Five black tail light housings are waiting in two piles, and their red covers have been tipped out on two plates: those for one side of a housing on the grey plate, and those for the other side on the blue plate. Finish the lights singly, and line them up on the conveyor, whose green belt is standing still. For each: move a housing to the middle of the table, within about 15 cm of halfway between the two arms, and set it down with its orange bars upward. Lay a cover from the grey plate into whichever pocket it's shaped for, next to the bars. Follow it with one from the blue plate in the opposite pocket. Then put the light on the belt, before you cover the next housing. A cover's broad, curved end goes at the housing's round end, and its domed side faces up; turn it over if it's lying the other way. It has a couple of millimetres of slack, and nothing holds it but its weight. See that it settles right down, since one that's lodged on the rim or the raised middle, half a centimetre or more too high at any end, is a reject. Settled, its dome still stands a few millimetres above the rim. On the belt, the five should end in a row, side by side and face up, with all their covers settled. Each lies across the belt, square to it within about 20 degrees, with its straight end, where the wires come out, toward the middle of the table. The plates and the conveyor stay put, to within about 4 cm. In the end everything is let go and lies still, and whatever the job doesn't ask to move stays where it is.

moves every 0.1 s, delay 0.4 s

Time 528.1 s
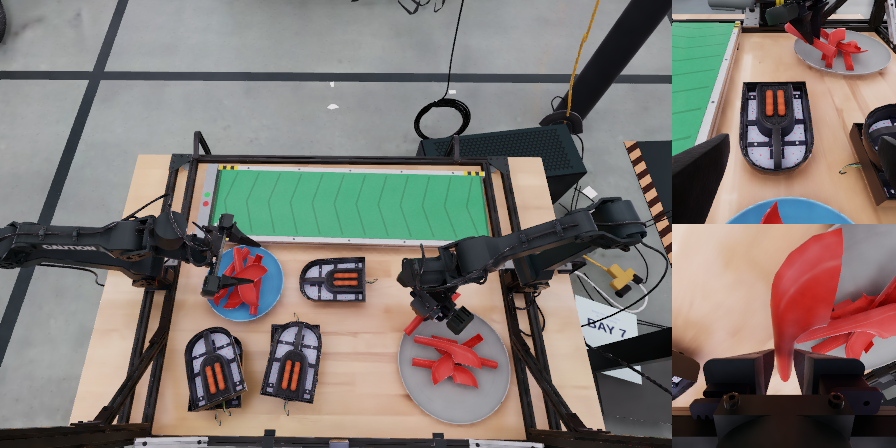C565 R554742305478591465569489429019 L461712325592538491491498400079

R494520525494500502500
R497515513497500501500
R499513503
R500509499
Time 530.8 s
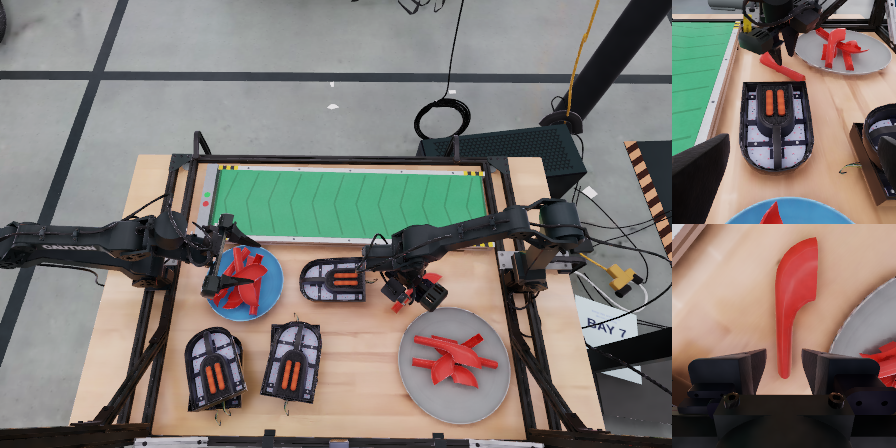C565 R548748320512599491571485431036 L461712325592538491491498400079

R499499500503500498500
hold
hold
hold
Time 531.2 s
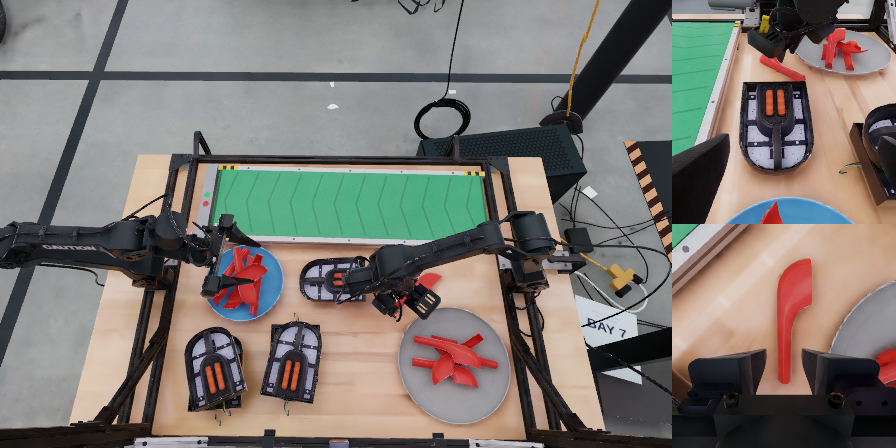C565 R548745320530595511571486431036 L461712325592538491491498400079

hold
R503507500501499499500
R506514500502499498500
R506516500
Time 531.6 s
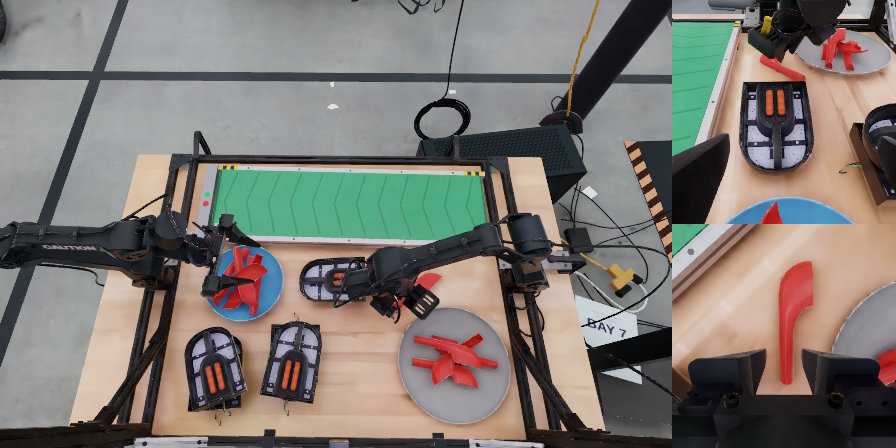C565 R547745320528595510571487431036 L461712325592538491491498400079

R504514501
R504514502
R504514502
R502509501
R501505500
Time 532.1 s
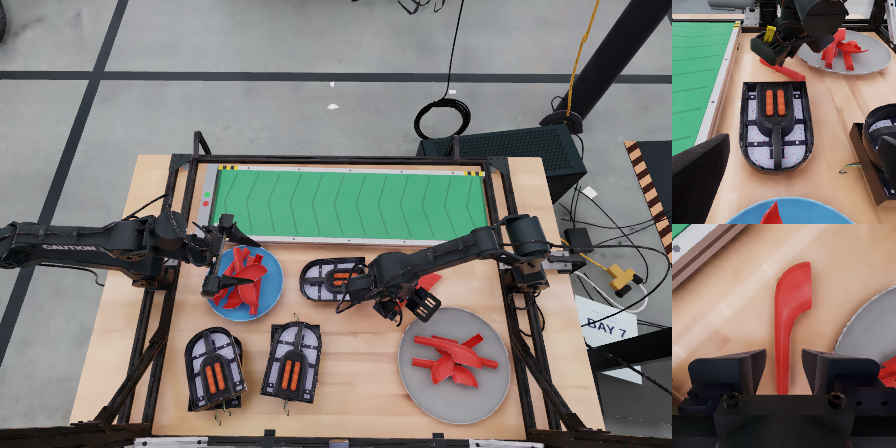C565 R549751320529595512571486431036 L461712325592538491491498400079

R501502500
R501503500
R501503501
R500502501
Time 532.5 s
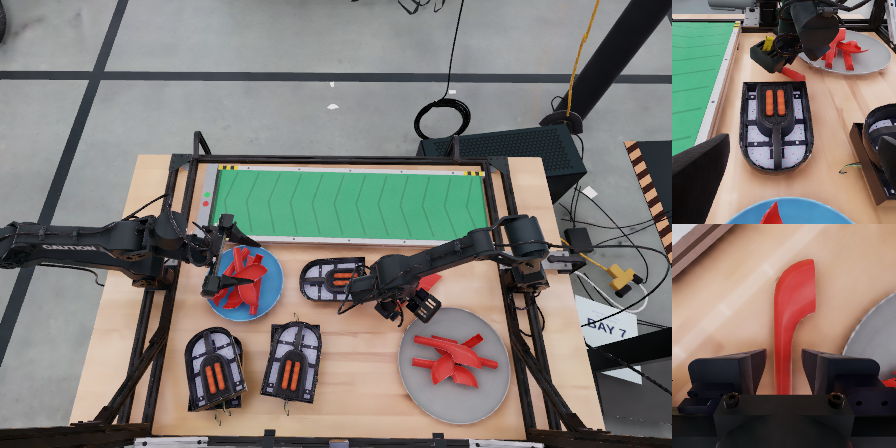C565 R551754320530595512571486431036 L461712325592538491491498400079

R500502500500500500495
R500501500500500500495
R500500500501500500492
R500500500500500500492
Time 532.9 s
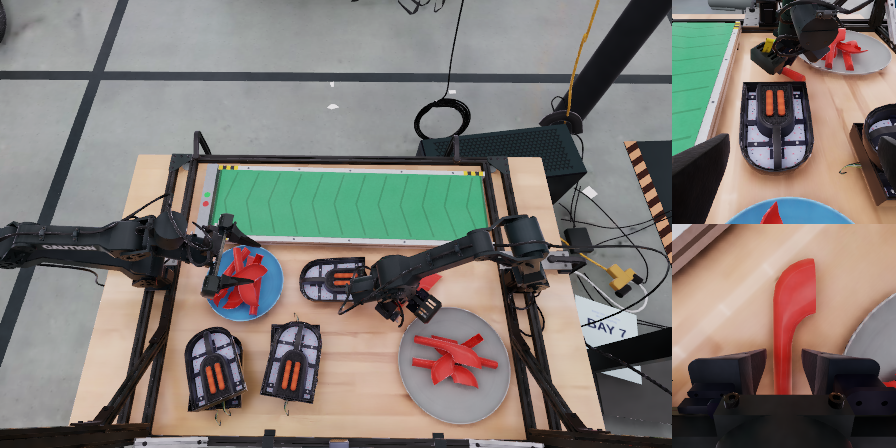C565 R551755321530595512571486431036 L461712325592538491491498400079

R500500501500500500492
R500500500500500500492
R500500500500500500492
R500500500500500500492
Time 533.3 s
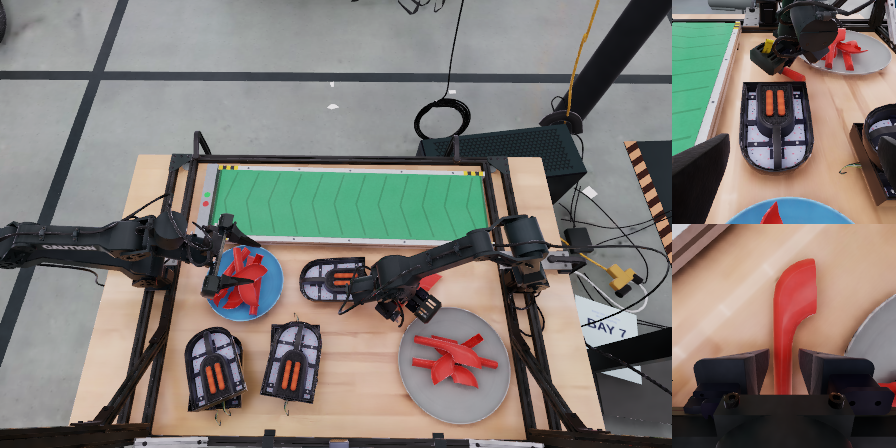C565 R551755321529595512571487431026 L461712325592538491491498400079

R500500500500500500492
R500500500500500500495
R500500500500500500495
R500497500500500500506
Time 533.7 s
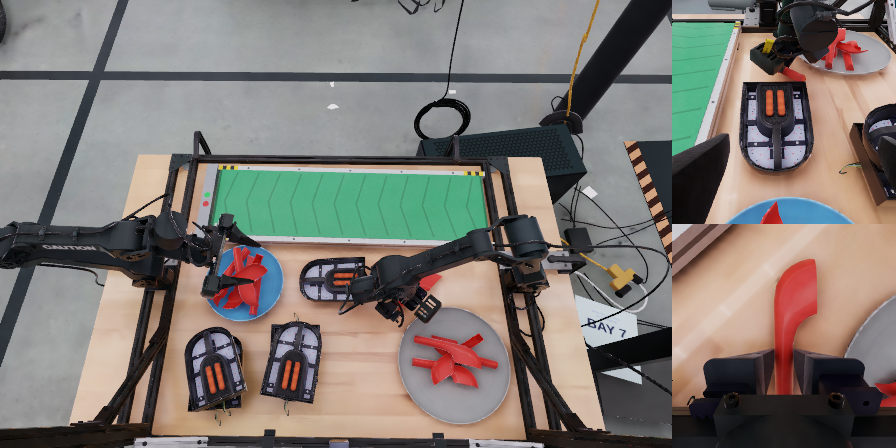C565 R551755321529595512571487431018 L461712325592538491491498400079

R500494500
R500492500
R500492500
R500479500
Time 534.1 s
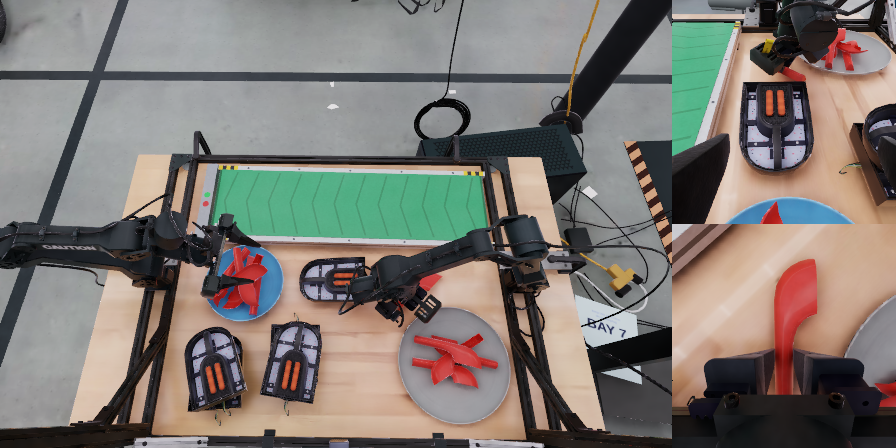C565 R551755321530595512571487431018 L461712325592538491491498400079

R501465500
R501475500
R501492501
R499501501
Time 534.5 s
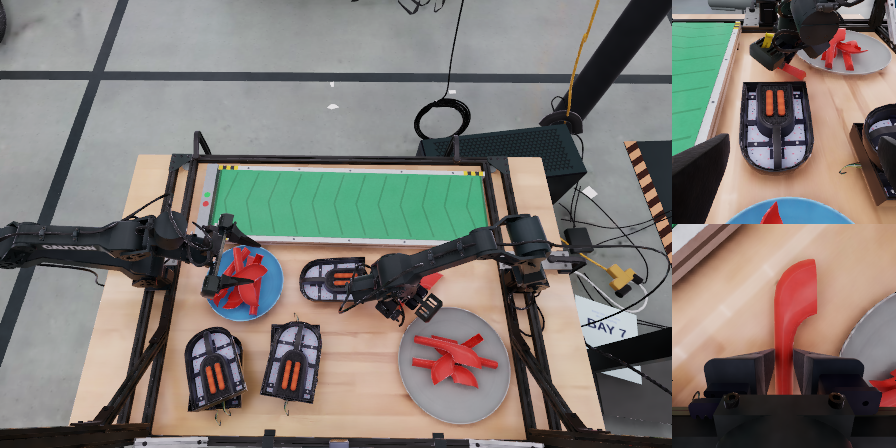C565 R551751321530595512571487431018 L461712325592538491491498400079

hold
hold
hold
hold
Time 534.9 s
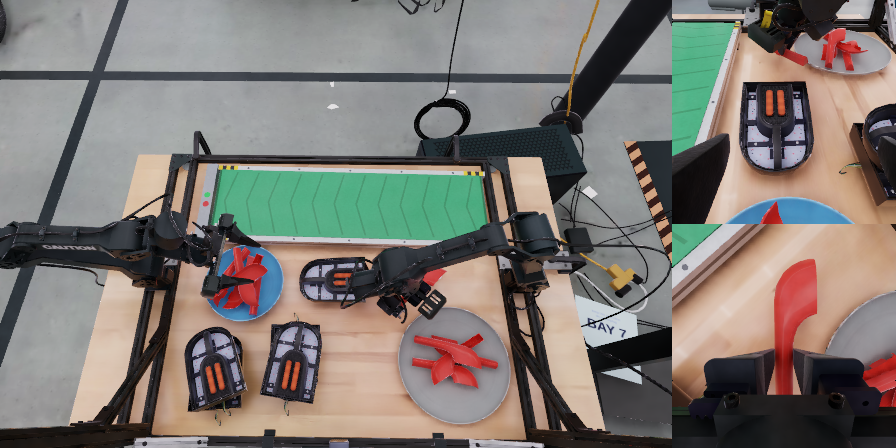C565 R551744321529595512571487431018 L461712325592538491491498400079

R497496500500495500500
R494492500500491500500
R489490499499485501500
R487491499499482502500
R486492499498480502500
R486492500498480501500
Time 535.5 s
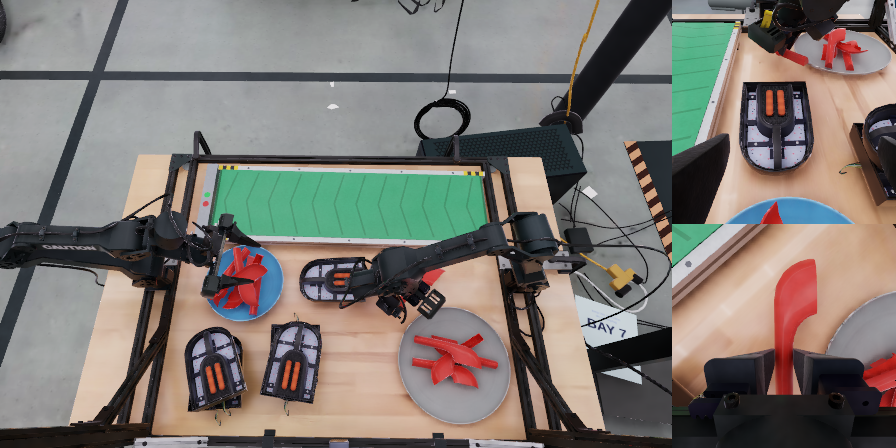C565 R549743321529595513575486435018 L461712325592538491491498400079

R485493500498480501500
R485494500499480502500
R486494499499480502500
R486494499499480502500
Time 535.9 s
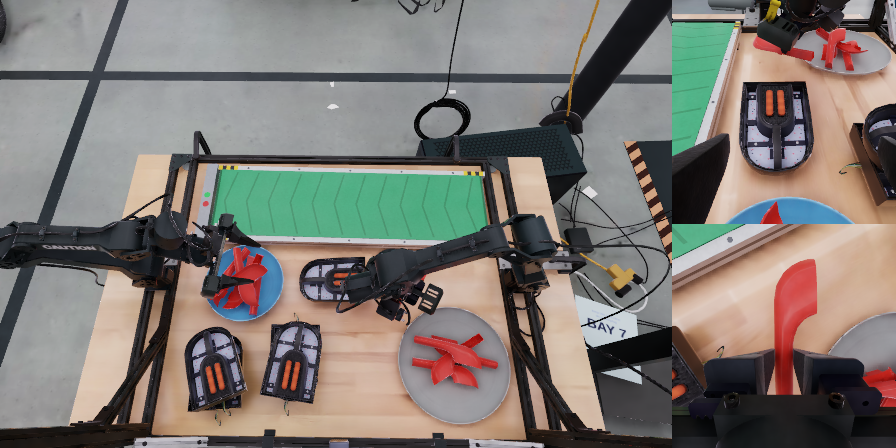C565 R544740320523596517589486457018 L461712325592538491491498400079

R485495499499480502500
R485495500499480501500
R485495499498480501500
R485496500498481501500
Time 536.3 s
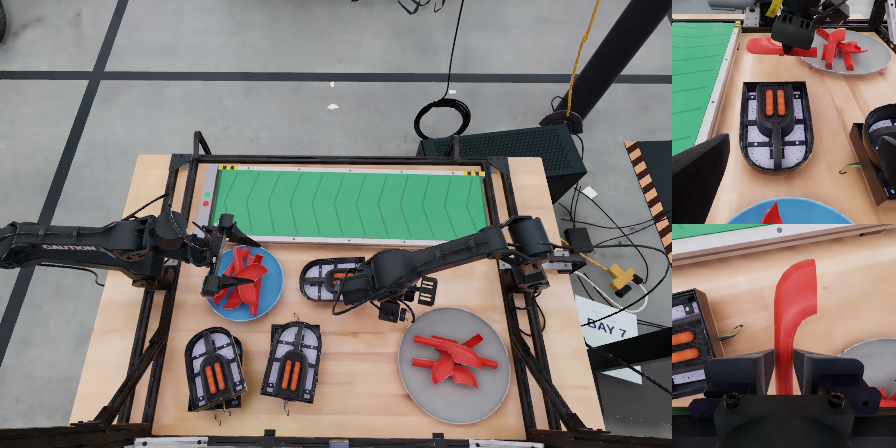C565 R539737320517597520598486484018 L461712325592538491491498400079

R485496499499481502500
R485496499499480502500
R485496499499480502500
R485497499498480501500
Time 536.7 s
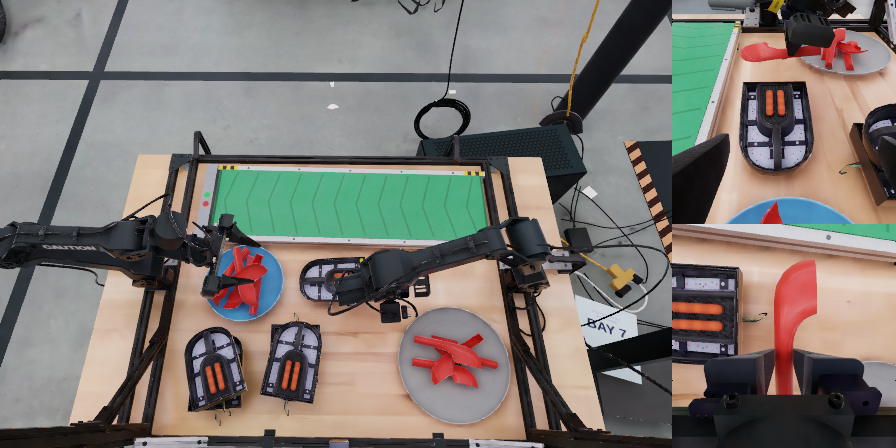C565 R533736319510597520598487512018 L461712325592538491491498400079

R485497499498480501500
R486497499498480501500
R485497499499481502500
R485498499499480502500
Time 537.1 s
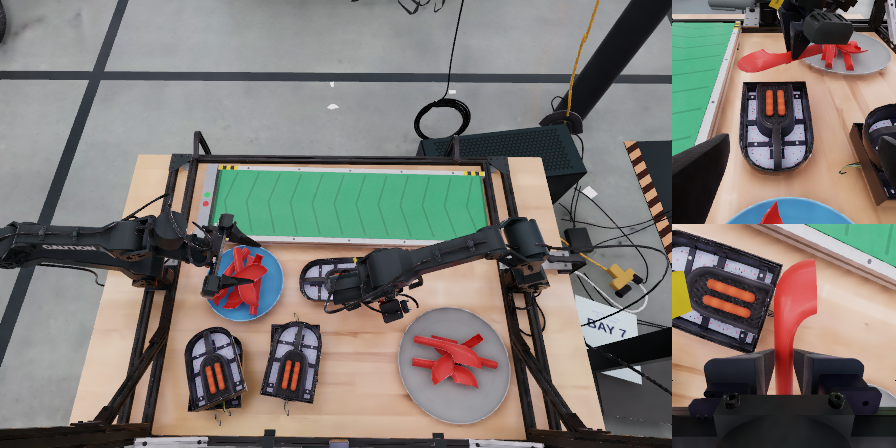C565 R527735319503598520592490538018 L461712325592538491491498400079

R485498499499480502500
R486498499498480501500
R486498499498480501500
R485499499498480502500
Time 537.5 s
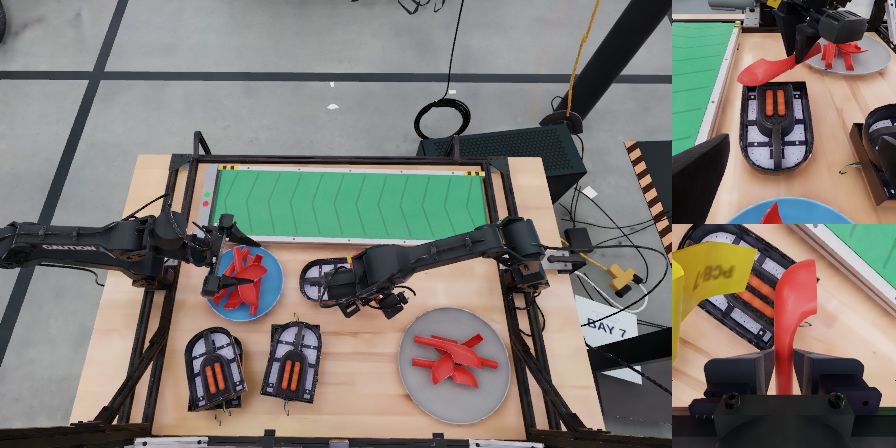C565 R522734318497599517578492562018 L461712325592538491491498400079

R485499499499480502500
R485500499499481501500
R486501499499481501500
R486502498498480502500
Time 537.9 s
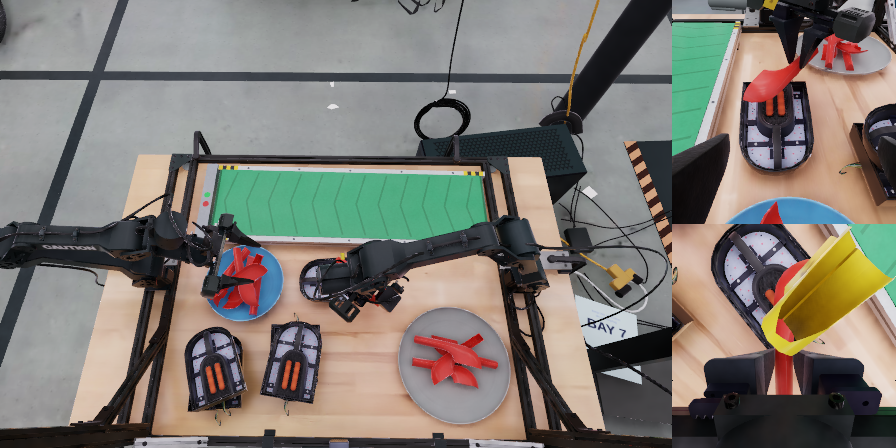C565 R516734318491599511558496582018 L461712325592538491491498400079

R486503499498480502500
R486504498499481501500
R491503499500488501500
R494504500500493501500
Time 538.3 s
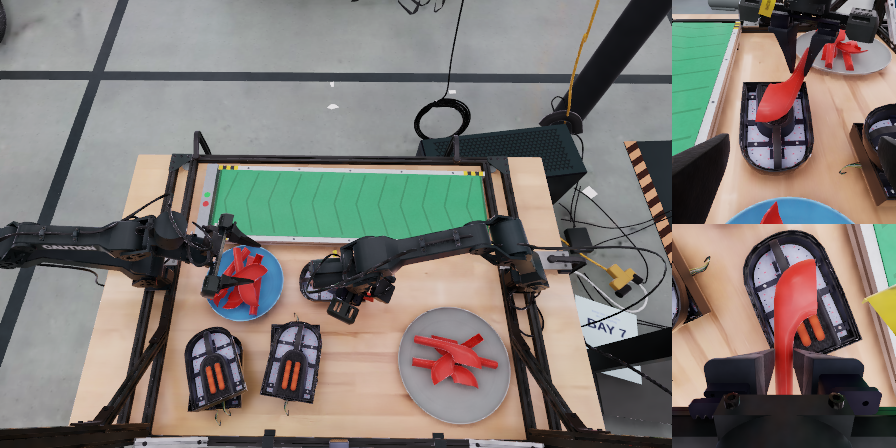C565 R510734317488599505534499594018 L461712325592538491491498400079

R496507500499495500500
R496508500499494500500
R496506500499495500500
R497504500500496501500
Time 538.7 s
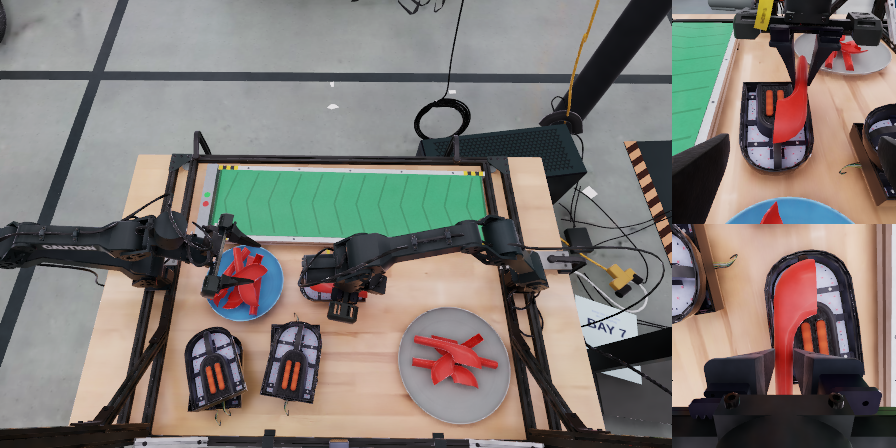C565 R507736317486599501516501599018 L461712325592538491491498400079

R497505500500497500500
R497505499500496500500
R497504500500496501500
R498502500
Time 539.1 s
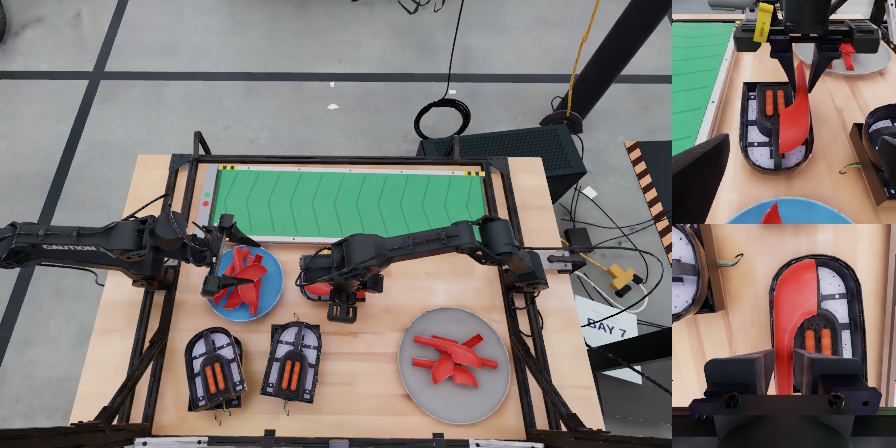C565 R505739317486599499509503600018 L461712325592538491491498400079

hold
hold
hold
hold
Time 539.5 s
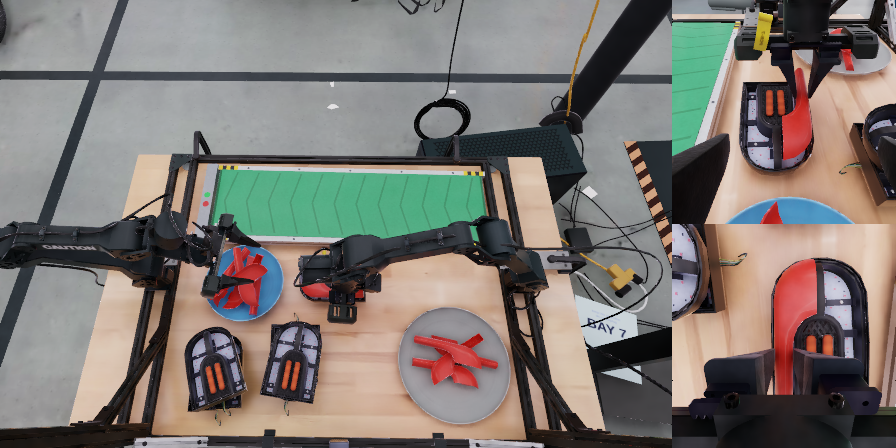C565 R504741316485599498504503600018 L461712325592538491491498400079

R499503500500501504500
R497506499500502508500
R498507499500501506500
R500506500
R501505501
R502506500
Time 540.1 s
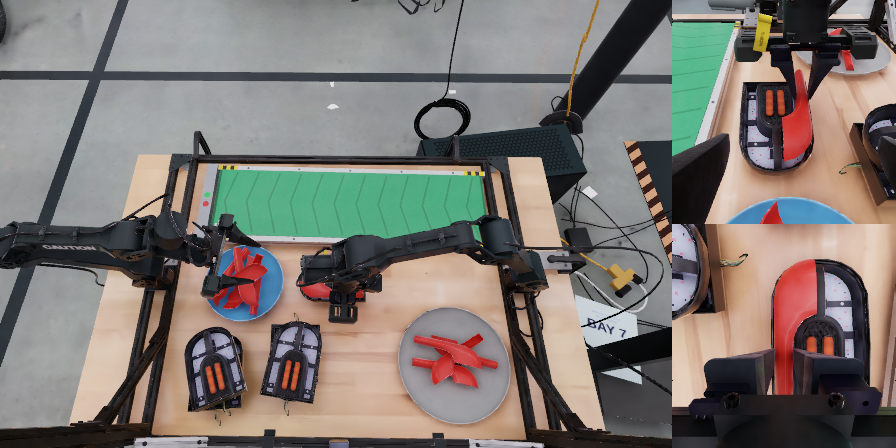C565 R504742316480598498504503600018 L461712325592538491491498400079

R500505500
R501505500
R502505500
R502505500
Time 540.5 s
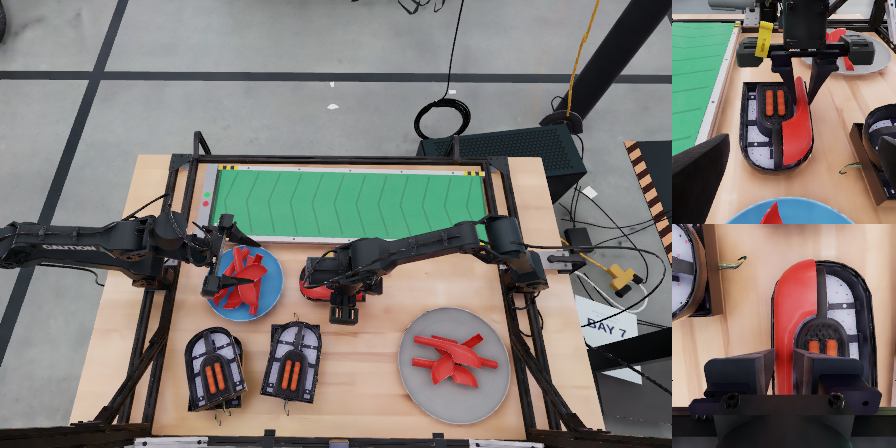C565 R504744316478598498505503600018 L461712325592538491491498400079

R503503499
R504502499
R503501500
hold
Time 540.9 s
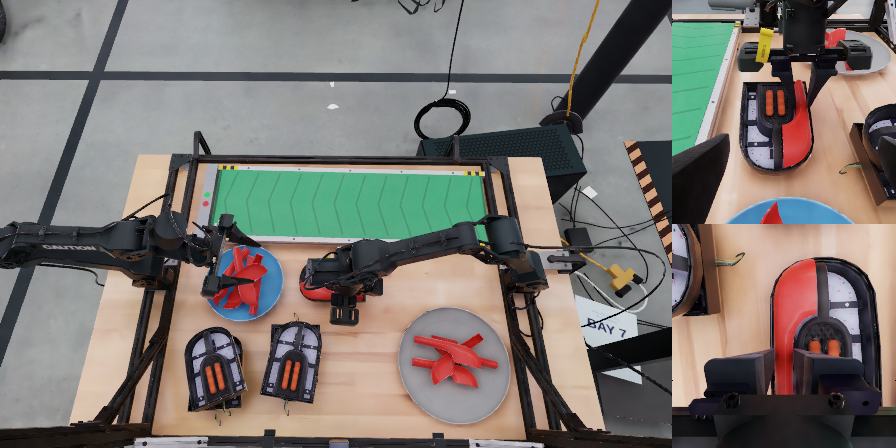C565 R505746316478598498505503600018 L461712325592538491491498400079

R501501500500500499514
R501500500500500499509
hold
hold
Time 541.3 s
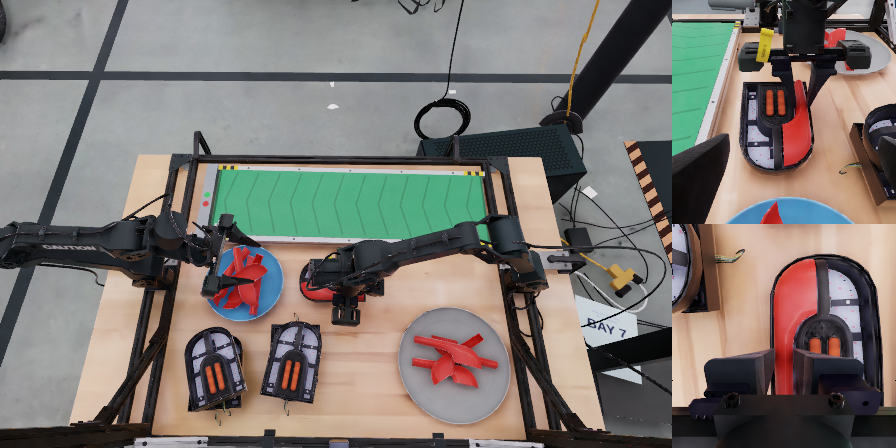C565 R505746316478598498505504600018 L461712325592538491491498400079

hold
hold
hold
R500495500
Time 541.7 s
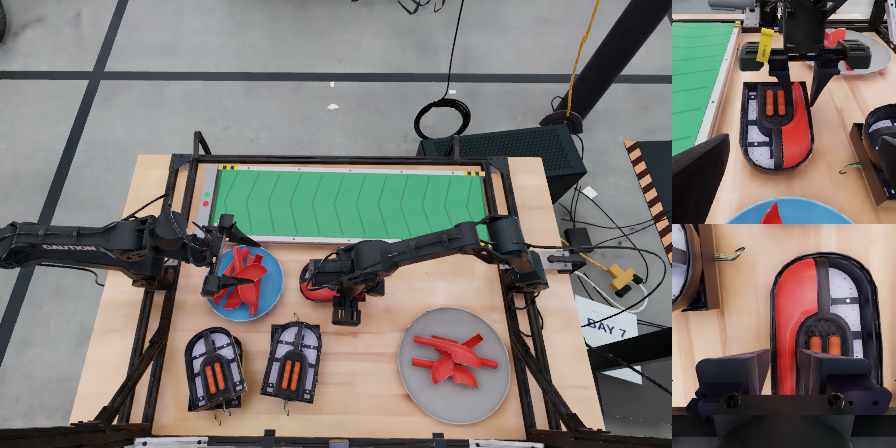C565 R506746316479598498505503600027 L461712325592538491491498400079

R500490500
R500487500
R500486500
R501477500500500501540
R501467499500500501540
R500476501500500500540
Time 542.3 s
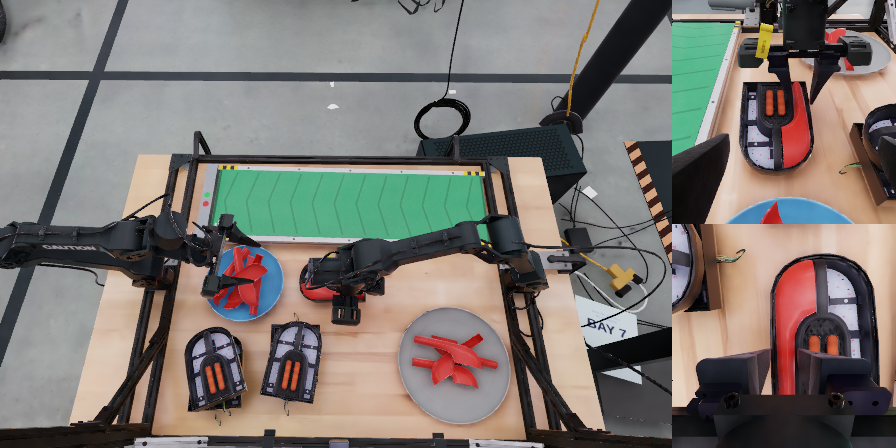C565 R505743316479598498505503600027 L461712325592538491491498400079

R500491500500500500520
R500499500500500500508
hold
hold
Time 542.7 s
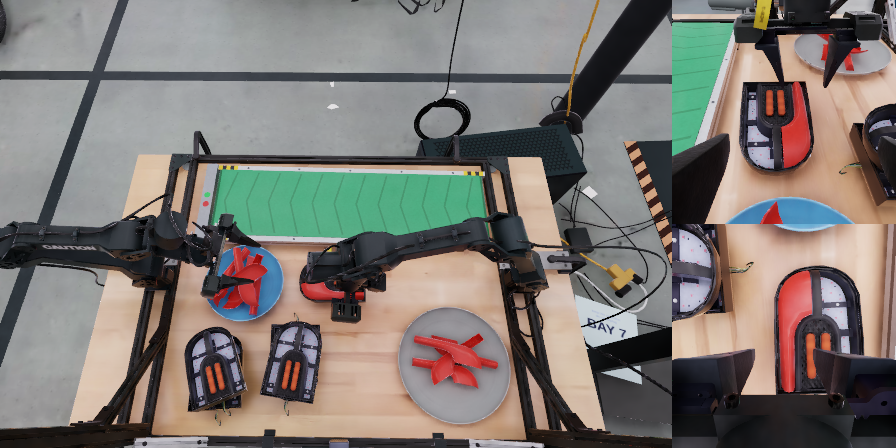C565 R506733316479598498505503600071 L461712325592538491491498400079

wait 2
L500501500499500501500
L498506498496499506500
L496512495492497512500
L493518492488494518500
L489522492487492522500
L484525491487489525500
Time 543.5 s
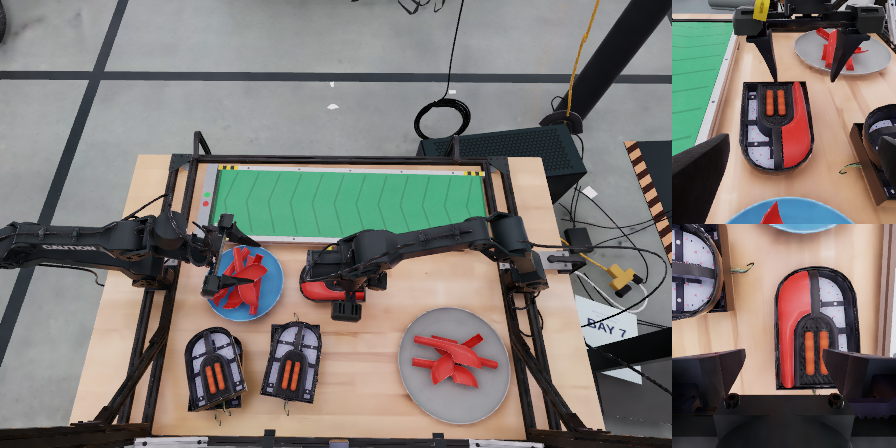C565 R505733316479598498505503600079 L461712325591539491491496400079

L479524492489487527500
L476522494492485528500
L473517496495485528500
L471513498498484526500
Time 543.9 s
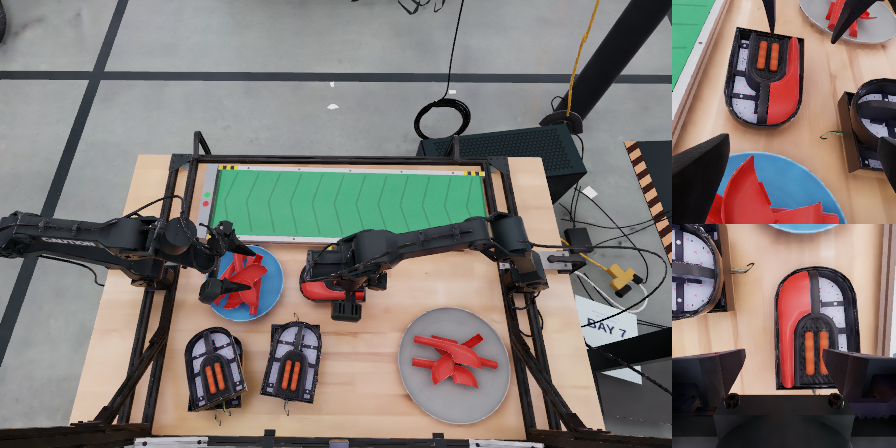C565 R505733316479598498505503600079 L456720321578562491505479402079

L472508501501484522500
L475505503504486519500
L479501504505489515500
L484499503504492511500
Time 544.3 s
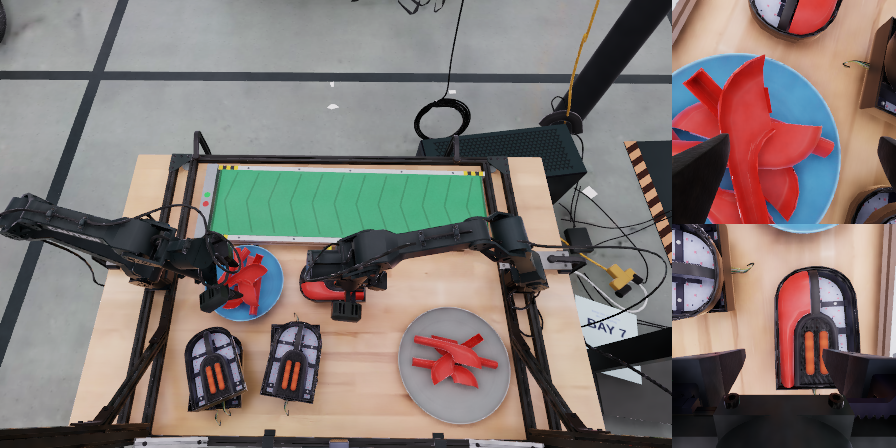C565 R505733316479598498505503600079 L446728320549587499534480408079

L491499502503495506500
L496500501501498502500
hold
hold
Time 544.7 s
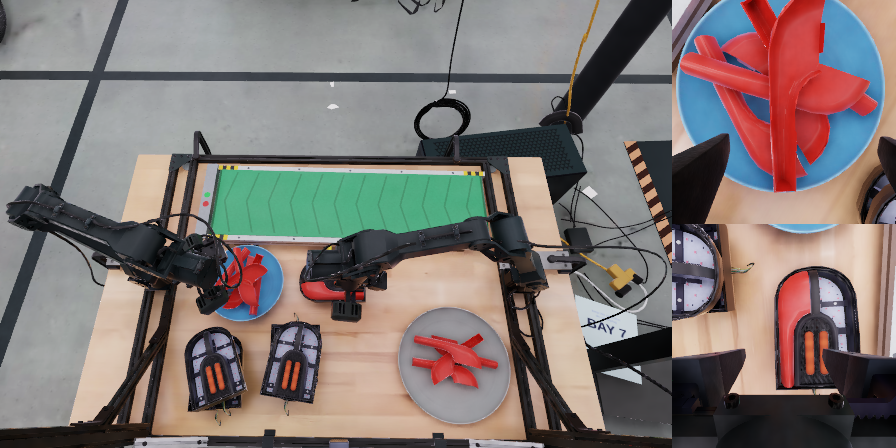C565 R505733316479598498505503600079 L437728321529595511552494415079

hold
hold
hold
L502506501500500500495
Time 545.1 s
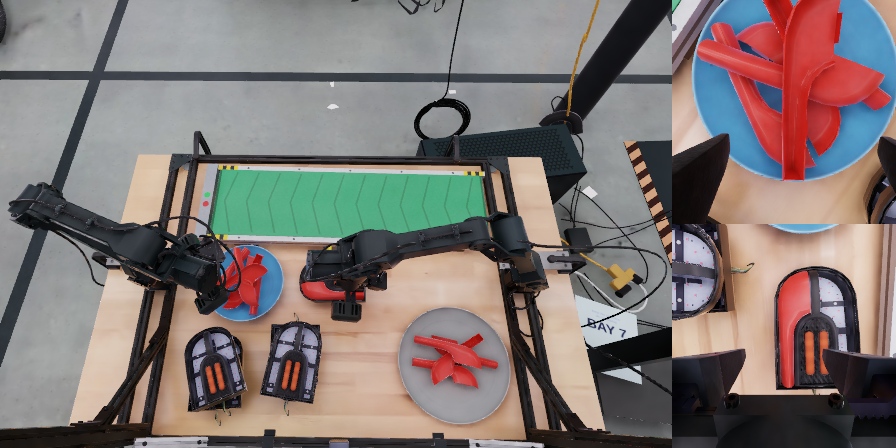C565 R505733316479598498505503600079 L436728321527595513553496416079

L503511502500500500495
L503514503500500500492
L502510502500501500492
L502510502500501499492
L503512502500501499492
L504514502499500499492
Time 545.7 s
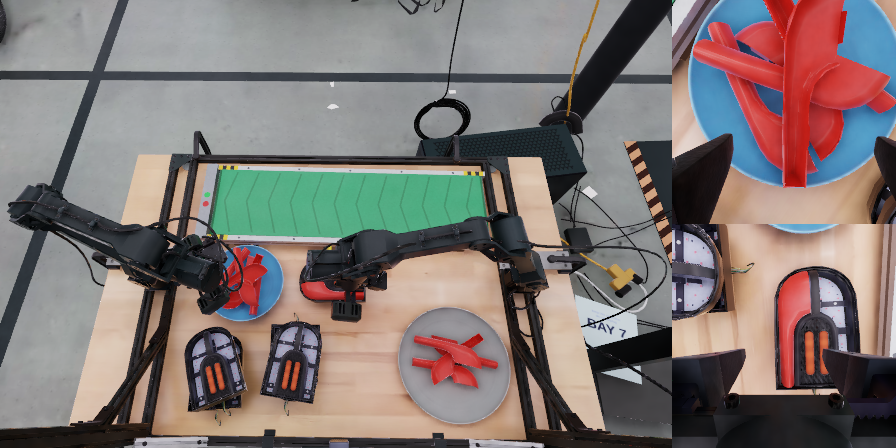C565 R505733316479598498505503600079 L437732322527595513553496416073

L503509502499500500492
L502509502500500500492
L503511501500500500492
L504513501500500500492
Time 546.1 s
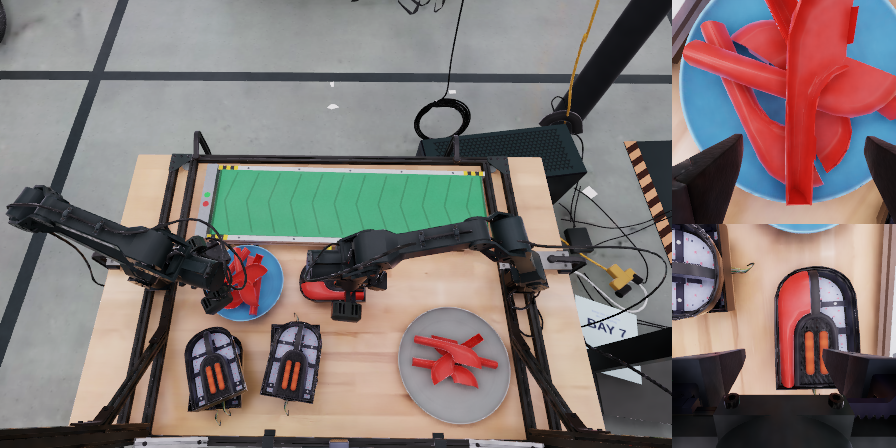C565 R505733316479598498505503600079 L438736323528595512553495415061

L504513502500500500492
L503509502500500500492
L502505501500500500492
L501503500500500500492
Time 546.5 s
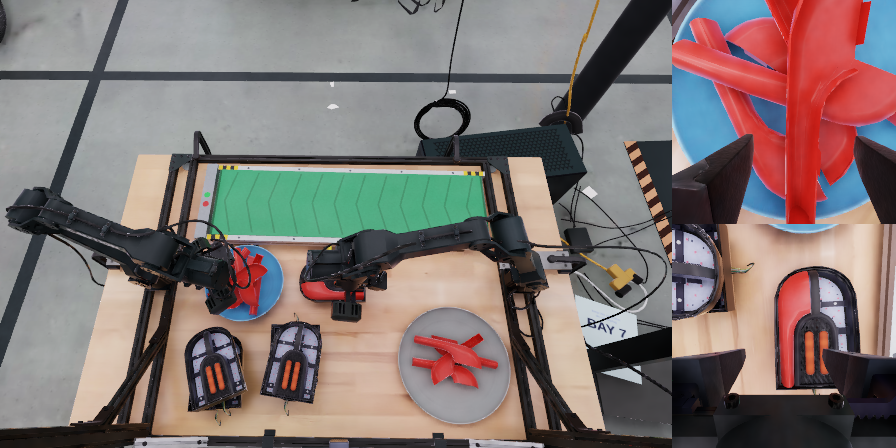C565 R505733316479598498505503600079 L439740323528595512553495415050

L501503500500500500494
L500502500
L500503500
L501501500500500500495
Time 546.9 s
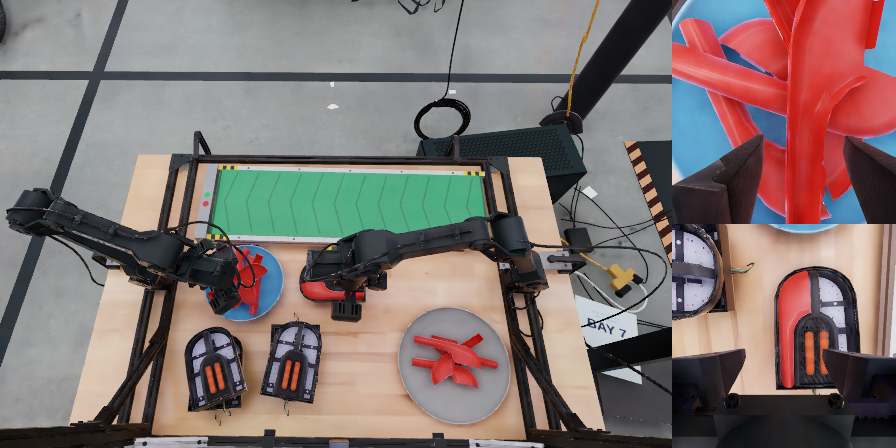C565 R505733316479598498505503600079 L440743324529595512553495415039

L500501500500500501495
L500500500500500500492
L500500500500500500492
L500500500500500500492
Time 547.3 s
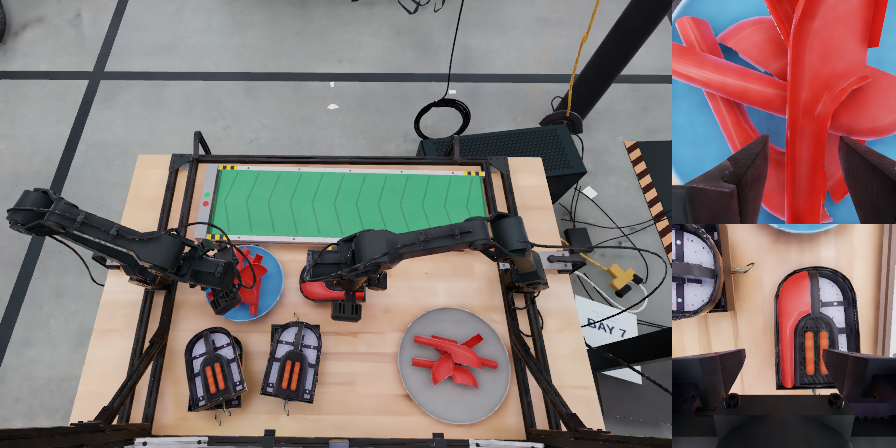C565 R505733316479598498505503600079 L440744324529595512553495415035

L500500500500500500492
L500500500500500500492
L500500500500500500492
L500500500500500500492
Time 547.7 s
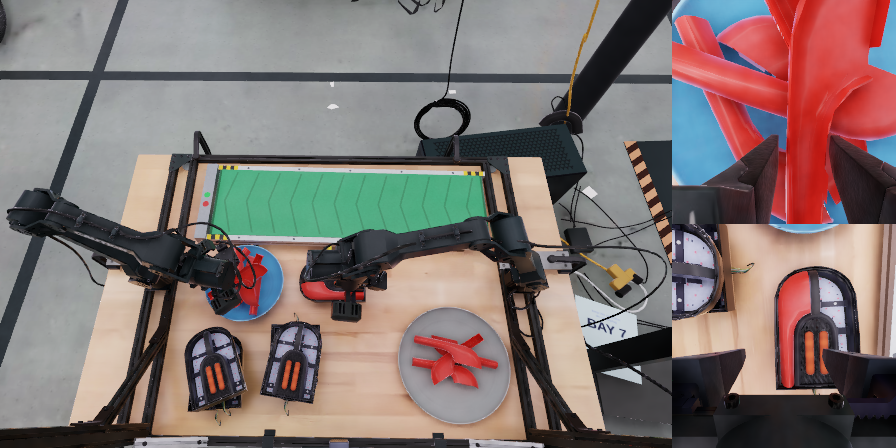C565 R505733316479598498505503600079 L440744324528595512553495415024

L500500500500500500495
L500500500500500500495
L500497500500500500506
L500494500
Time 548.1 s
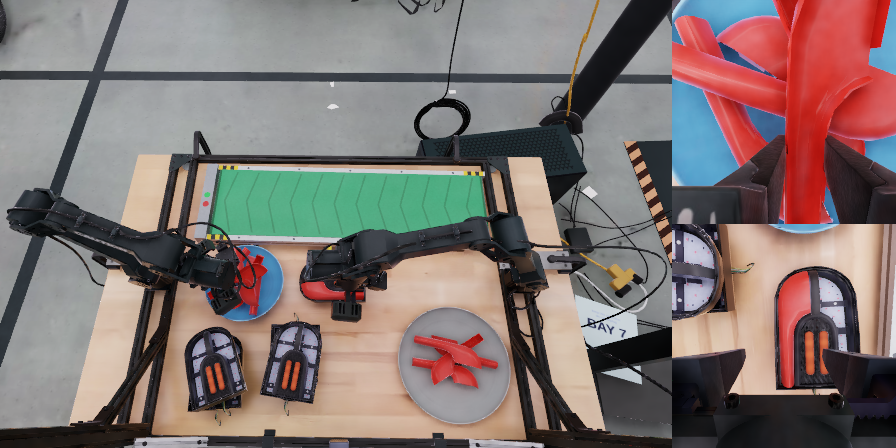C565 R505733316479598498505503600079 L440744324528595512553495415019

L500493500
L500492500
L500483500
L499475500
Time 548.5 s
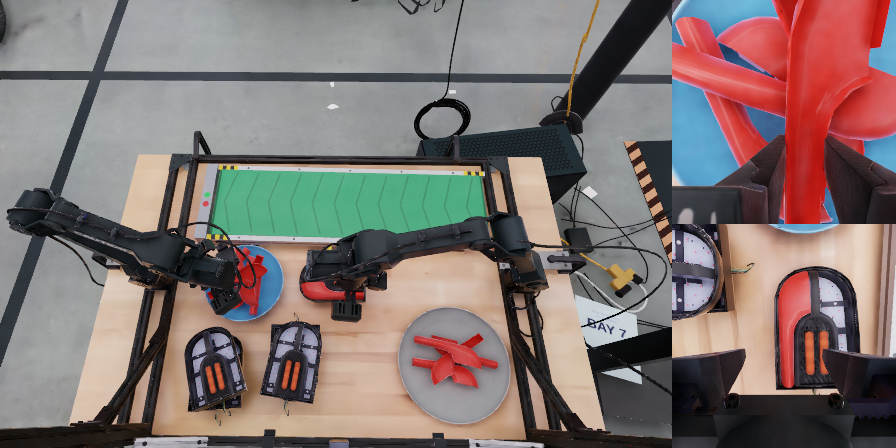C565 R505733316479598498505503600079 L440743324528595512553495415019

L499472500
L499472500
L500483500
L500494500
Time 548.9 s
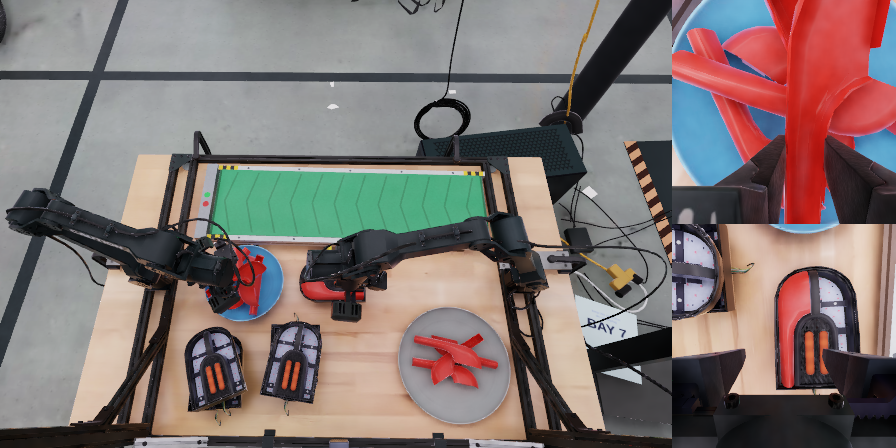C565 R505733316479598498505503600079 L440736324528595512553495415019

hold
hold
hold
hold
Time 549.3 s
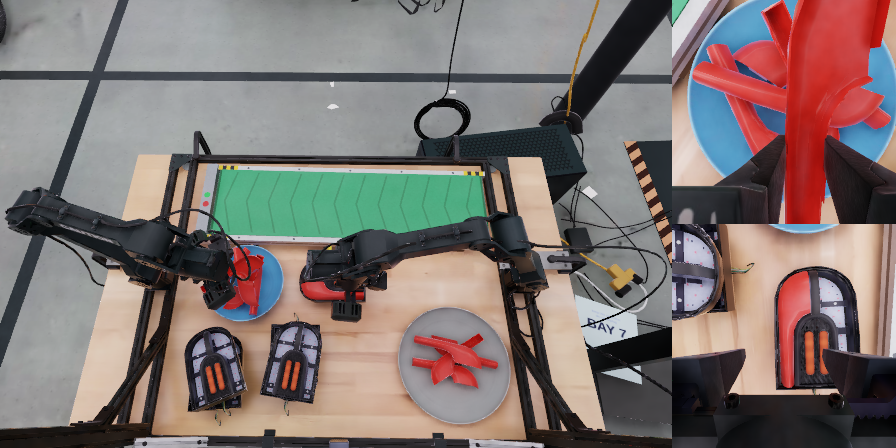C565 R505733316479598498505503600079 L440729324528595512553495415019

hold
L502498500503503499500
L502496501507506499500
L504494502511510498500
L505493502512512497500
L506494501513513497500
L506493501513513496500
L506493501514513496500
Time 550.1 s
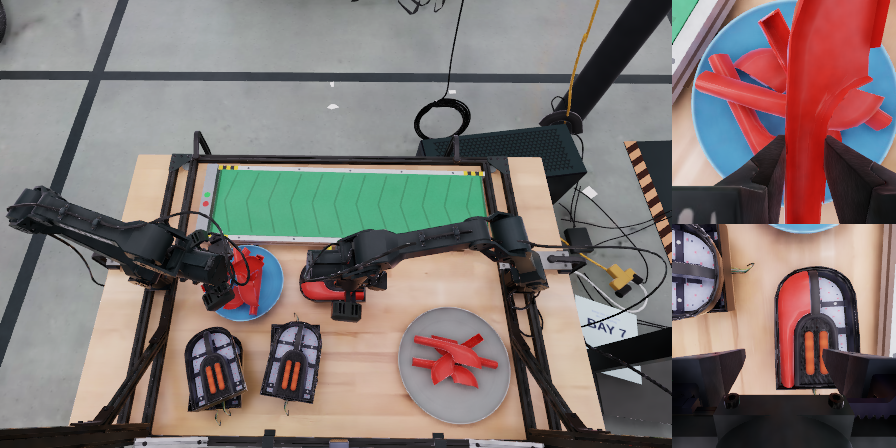C565 R505733316479598498505503600079 L441728324531594517546501411019

L506494501514513496500
L506494501514513497500
L506494502513513497500
L506495502513513497500
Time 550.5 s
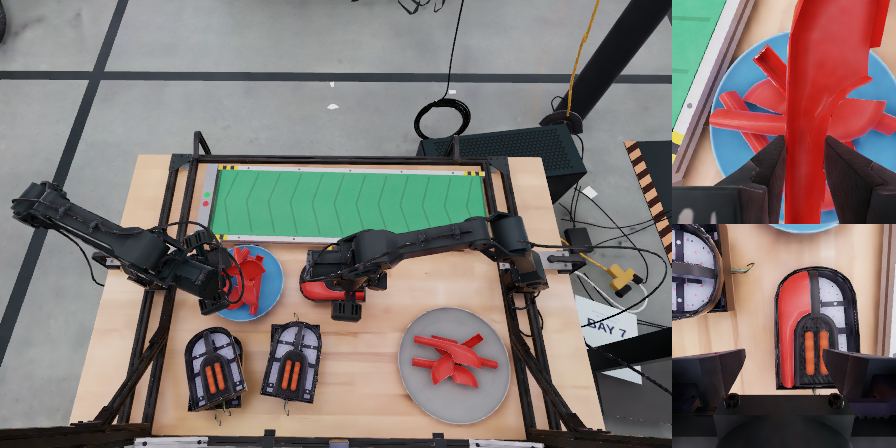C565 R505733316479598498505503600079 L443725324540588527529516406019

L506495501513513497500
L506494500514513497500
L506494501514513496500
L506494501513513496500
